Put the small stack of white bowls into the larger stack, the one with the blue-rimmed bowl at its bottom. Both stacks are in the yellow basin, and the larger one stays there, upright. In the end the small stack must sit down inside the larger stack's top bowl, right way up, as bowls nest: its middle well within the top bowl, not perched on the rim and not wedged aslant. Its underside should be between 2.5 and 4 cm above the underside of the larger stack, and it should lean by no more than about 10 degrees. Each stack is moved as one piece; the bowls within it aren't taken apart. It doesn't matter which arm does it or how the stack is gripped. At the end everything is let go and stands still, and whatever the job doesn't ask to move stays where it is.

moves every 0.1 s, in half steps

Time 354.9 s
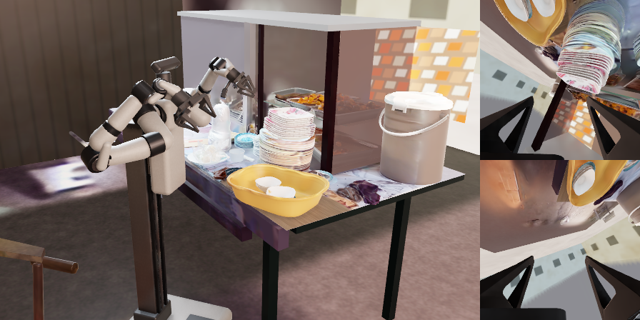C520 R470609634573563473559463572089e374638628 L514609753574563475497539592089e442639817

R512508517506500504500
R526514531511500507500 L497498497
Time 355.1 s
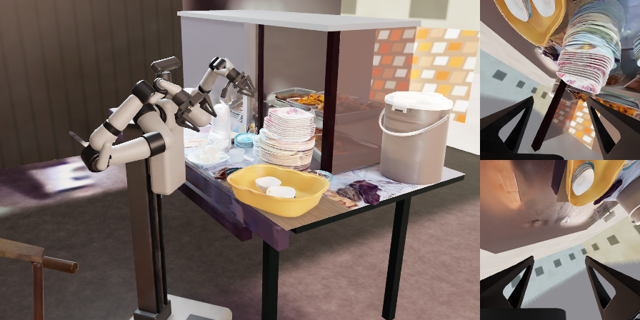C520 R472609635572564474560462571089e375637627 L514609753574563475497539592089e442639817

R543532555519498512493
R555544570525496516493
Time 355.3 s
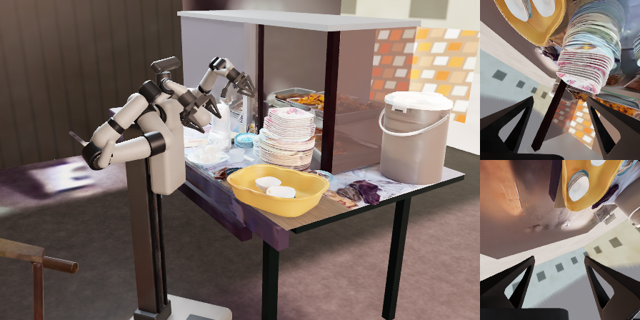C520 R475611639570567476561460569086e376634625 L514609753574563475497539592089e442639817

R563556579528496520487
R564560583526496520491
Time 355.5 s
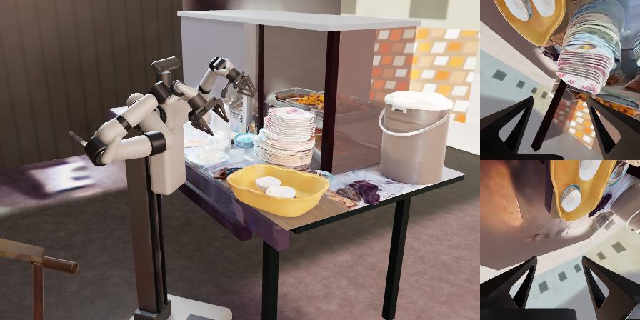C520 R481616646566573484563457565078e380629622 L514609753574563475497539592089e442639817

R563568581526496520486
R561572580526496520491
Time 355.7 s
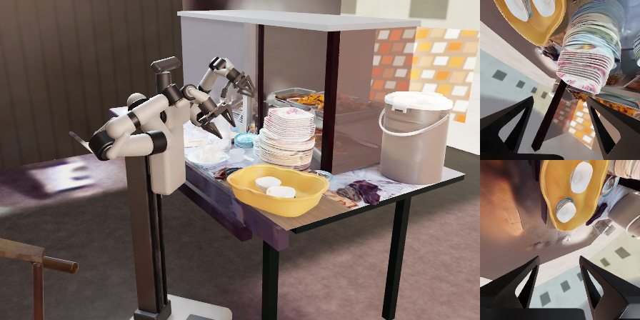C520 R488623654561578492565456562069e385623618 L514609753574563475497539592089e442639817

R558578577528496520485
R556582578526496520491
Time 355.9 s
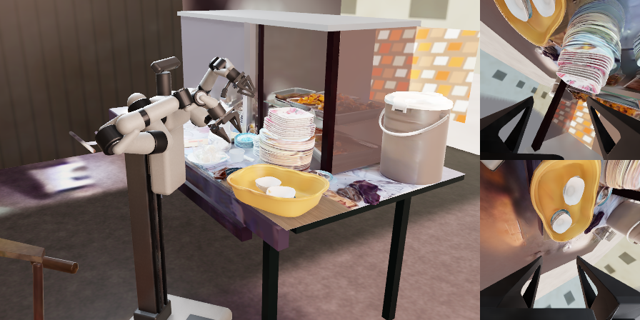C520 R496632664555583502568453557056e394616615 L514609753574563475497539592089e442639817

R554588572526498520487
R551588571526498520492
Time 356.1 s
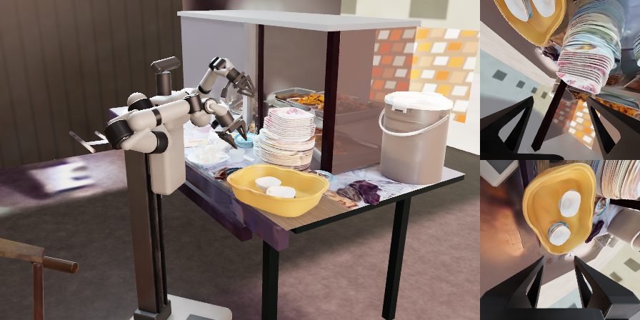C520 R501641671550586511570453554048e402612614 L514609753574563475497540592089e442639817

R548592563529498521489
R546594562529498521494
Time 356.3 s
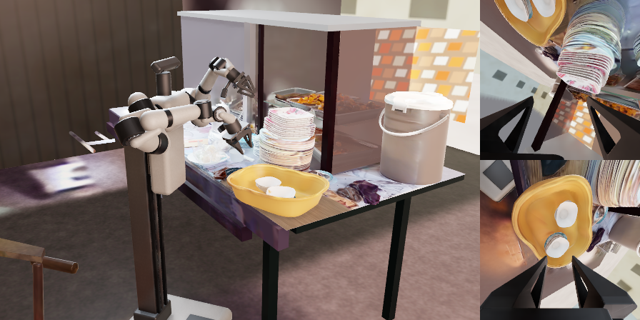C520 R506650677544588520572452550041e411609614 L514609753574563475497540592089e442639817

R540602558530500523494e590472508
R537606557530498523500e592474514
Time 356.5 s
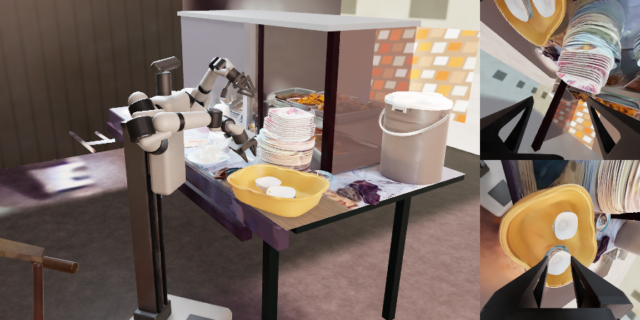C520 R509658682538588528576453545038e417608614 L514609753573563475497540592089e442639817

R531590544521498516500
R526572537516498509500
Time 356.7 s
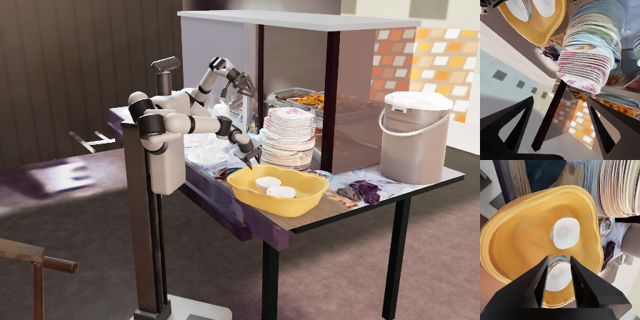C520 R514668687533587536578454542037e427607616 L514609753573563475497540592089e442639817

R511562524509498507500
R507552512e541476515
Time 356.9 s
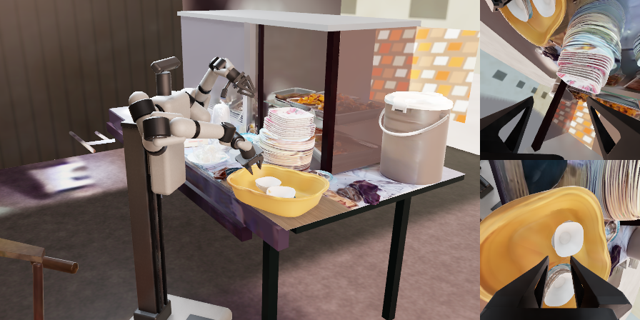C520 R514675689530587539580455540037e431608617 L514609753573563475497540592089e442639817

R506522506e527466511
R505500502
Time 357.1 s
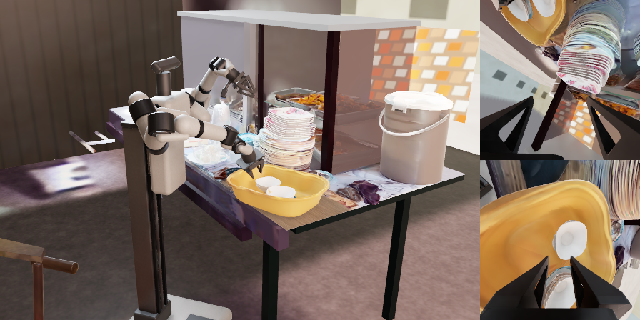C520 R515677689530587538580455540037e433605618 L514609753574563475497540592089e442639817

R503490503
hold
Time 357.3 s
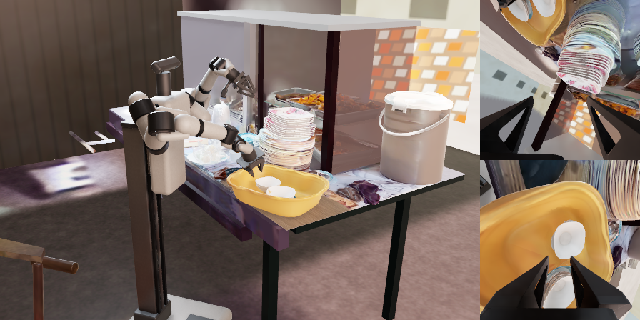C520 R515677689530587538579454541037e433605618 L514609753574563475497540592089e442639817

hold
hold
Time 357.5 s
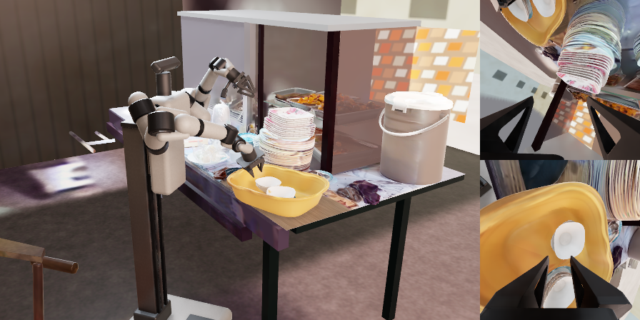C520 R515677690530587539579455541037e433604618 L514609753574563475497540592089e442639817

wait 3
R498516505
R496534508
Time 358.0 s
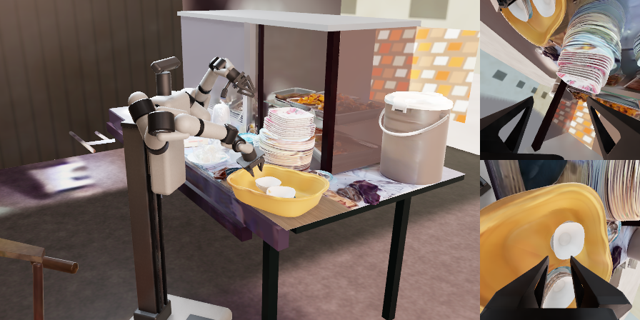C520 R515677690531587539579454541037e434604619 L514609753574563475497540592089e442639817

R500550513e536488517
R503564514e551484524
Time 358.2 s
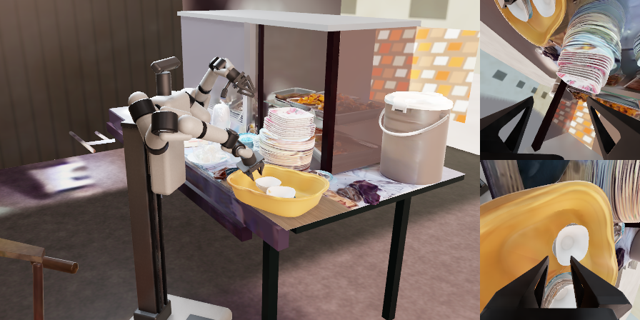C520 R515683691530587540579454540037e437604620 L514609753574563475497540592089e442639817

R505552515
R511536517
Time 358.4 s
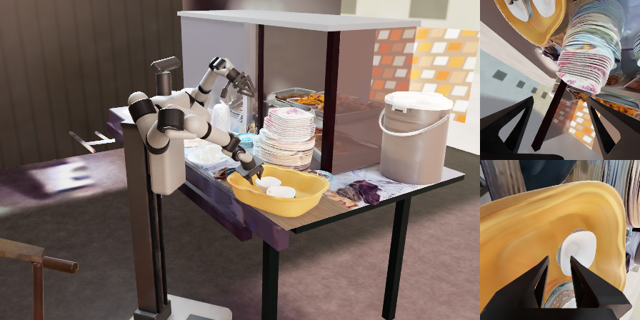C520 R515688694529587540579455541037e442603622 L514609753574563475497540592089e442639817

R513530506e536488523
R506526506e534482524
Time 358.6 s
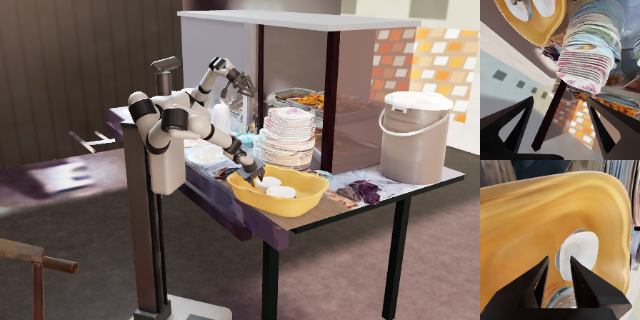C520 R516690695530587540579454540037e444603623 L514609753574563475497540592089e442639817

R505516502
R505506507
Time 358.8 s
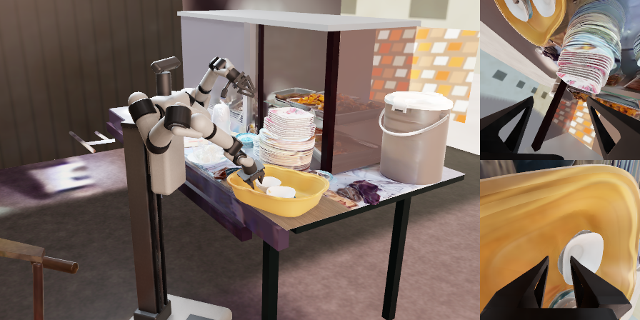C520 R516692695529587539580455541037e446602625 L514609753574563475497540592089e442639817

R505502502
Re506494506
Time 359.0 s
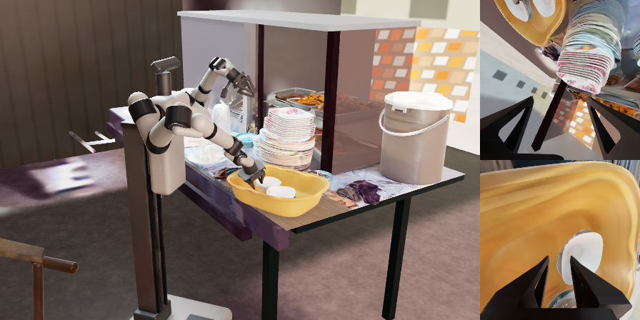C520 R516692695529587539579455541037e447602626 L514609753574563475497540592089e442639817

Re506494506
hold
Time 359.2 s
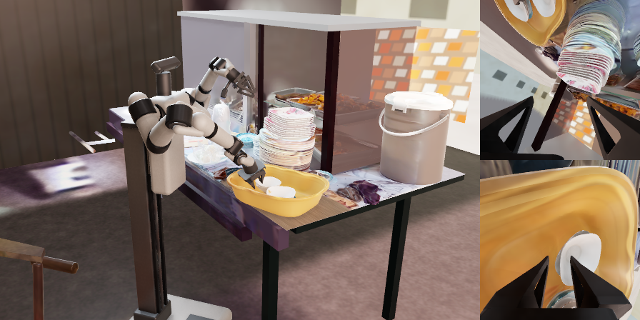C520 R517692695530587539579455541037e447601626 L514609753574563475497540592089e442639817

hold
hold
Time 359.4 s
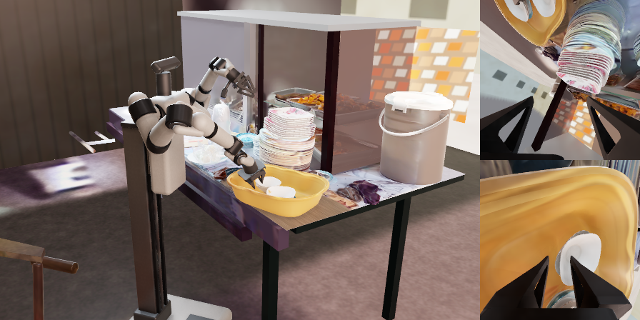C520 R517692695530587539579455541037e447601626 L514609753574563475497540592089e442639817

R500502500497502499464
R500502500497502499464
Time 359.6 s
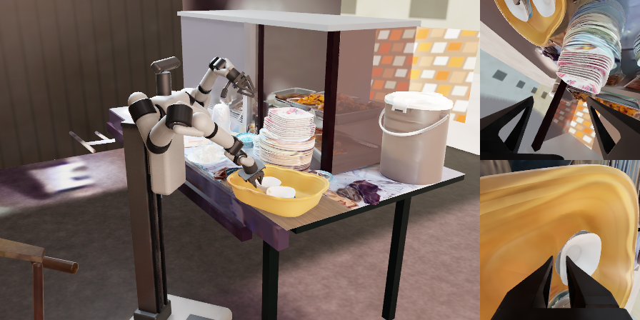C520 R517692695530587539579454541017e447601626 L514609753574563475497540592089e442639817

R502502499500502500479
R502500499500500500489
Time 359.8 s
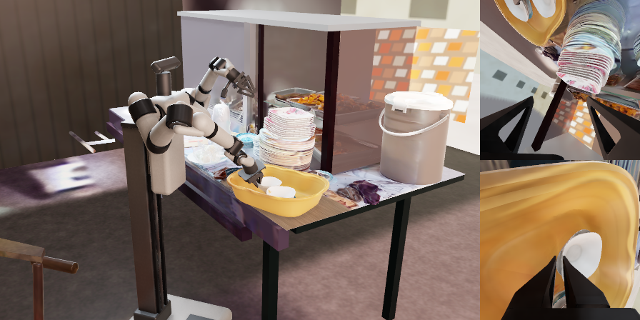C520 R517692695530587538579454540012e447601626 L514609753574563475497540592089e442639817

R498500501500500500489
R498500501500500500489
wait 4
R499484498
R501468497
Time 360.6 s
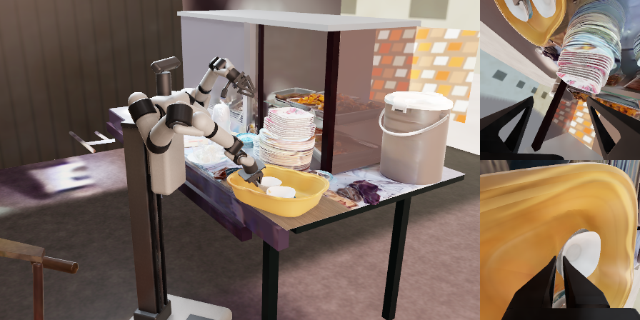C520 R517691695530587538580455540012e447600626 L514609753574563475497540592089e442639817

R504452492499510498490
R505440492499520498490
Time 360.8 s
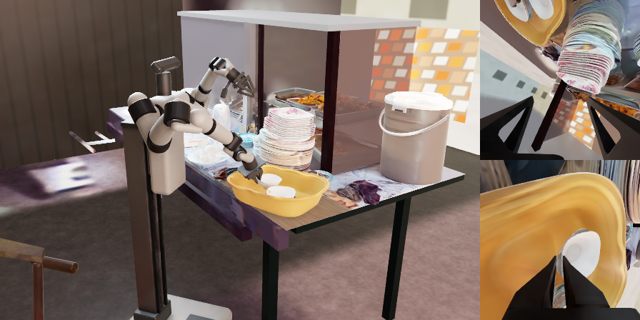C520 R517686695532587537581455536011e445598625 L514609753574563475497540592089e442639817

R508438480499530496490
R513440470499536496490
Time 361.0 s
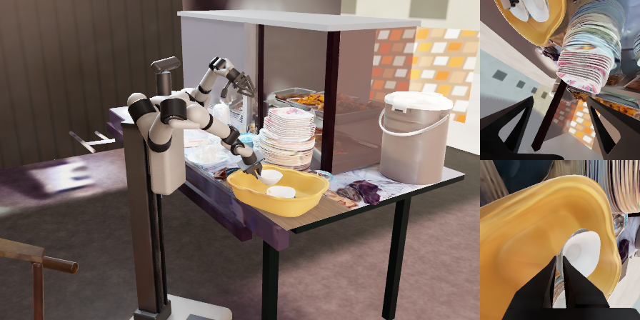C520 R517681693536587533585455527011e442595625 L514609753574563475497540592089e442639817

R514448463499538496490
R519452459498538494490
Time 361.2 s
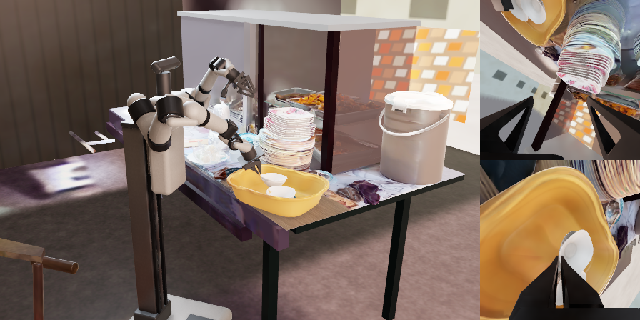C520 R519676689541587527588454515003e440594624 L514609753574563475497540592089e442639817

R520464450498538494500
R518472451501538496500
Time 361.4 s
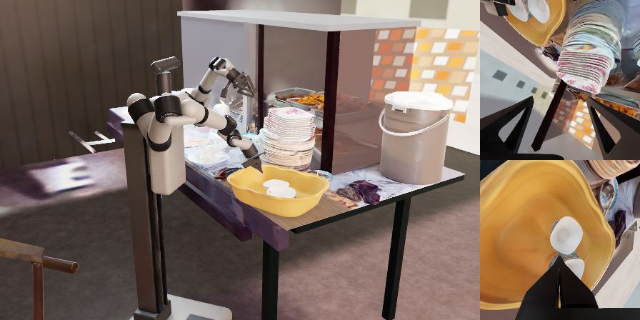C520 R521673684546586521588453503000e439593624 L514609753574563475497540592089e442639817

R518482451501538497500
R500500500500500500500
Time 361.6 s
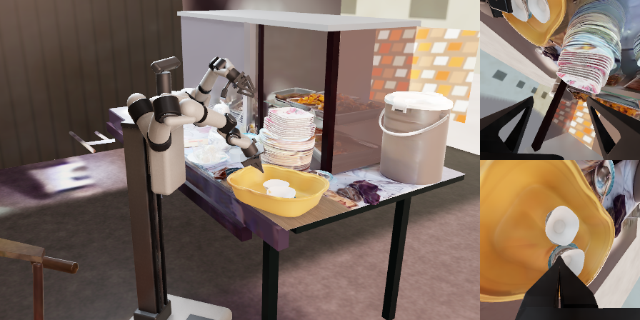C520 R522671681548586517587452495000e438594623 L514609753574563475497540592089e442639817

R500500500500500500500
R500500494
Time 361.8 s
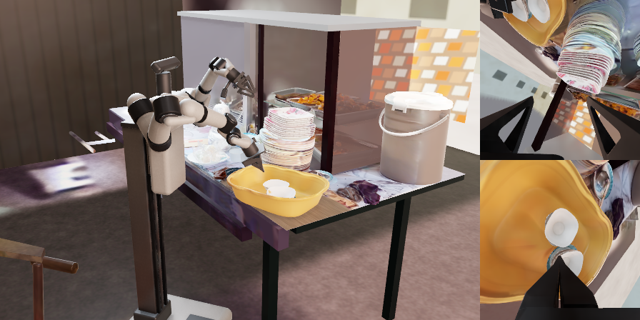C520 R522671682548586518588452497000e438594623 L514609753574563475497540592089e442639817

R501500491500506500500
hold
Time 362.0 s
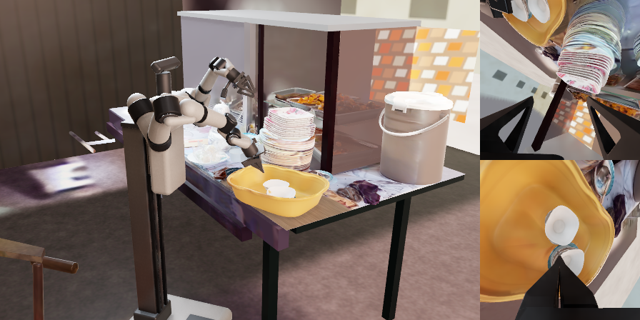C520 R522671681548586517588452495000e438594623 L514609753574563475497540592089e442639817

hold
R502498499497492499536
R501496497496484499536
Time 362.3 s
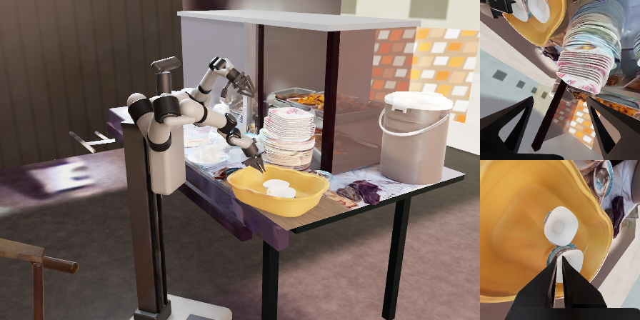C520 R522671681548586518588452497018e438594623 L514609753574563475497540592089e442639817

R502500495493472498528
R502502495490464497508
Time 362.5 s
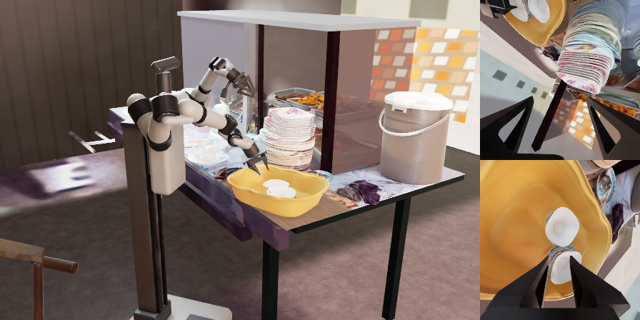C520 R522671681546586521587451508035e437593623 L514609753574563475497540592089e442639817

R500506494490460497500
R500508494490460497500
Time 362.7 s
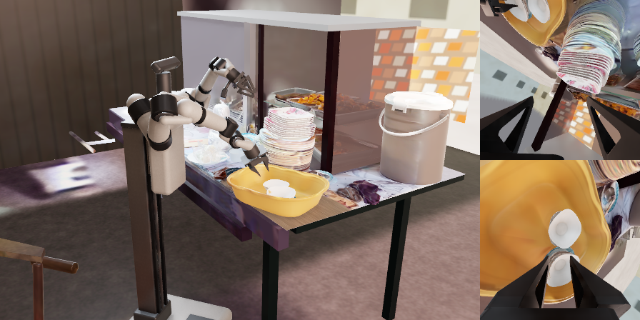C520 R522673680543587525585451522035e436592622 L514609753574563475497540592089e442639817

R501512491489462498500
R504512492489462498500
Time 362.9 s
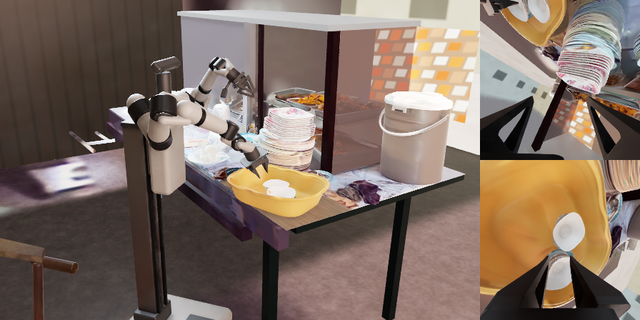C520 R521674680540587528580452535035e436592622 L514609753574563475497540592089e442639817

R505512492488460496500
R502516493489460498500
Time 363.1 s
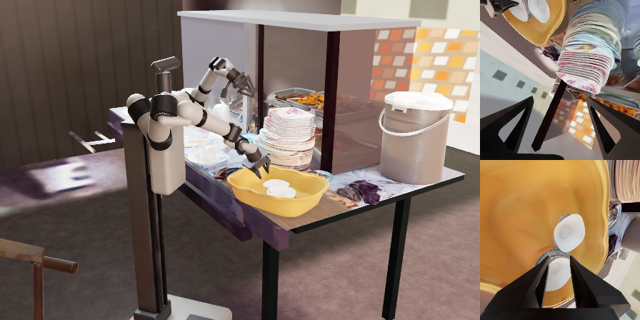C520 R522675680539587530575451544035e436592622 L514609753574563475497540592089e442639817

R498514494489466500500
R499510496491474499500
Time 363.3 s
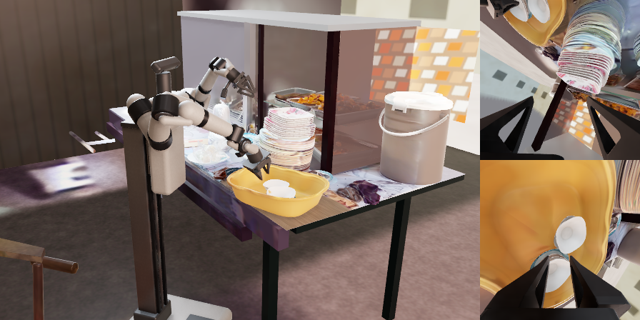C520 R522675679536588532568452556035e437592622 L514609753574563475497540592089e442639817

R499510496494480500500
R499508496494484500500
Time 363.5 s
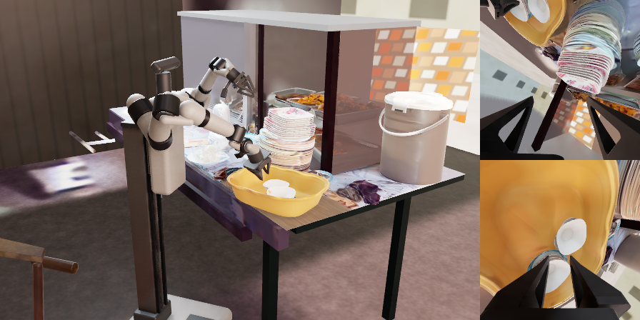C520 R522676679534588533565453560035e438592622 L514609753574563475497540592089e442639817

R498508494496492499500
R497506497
